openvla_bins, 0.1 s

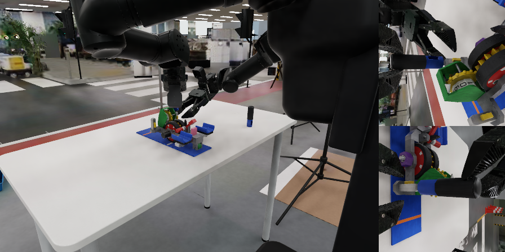R -43 -41 1087, -62 64 -47, -73 -23 65, 41. L -57 -147 1026, -3 20 98, -100 2 -4, 27. Camera 403, 0 -94 -34

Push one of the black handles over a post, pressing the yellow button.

127 129 127 128 128 128 109 128 128 128 128 128 128 0
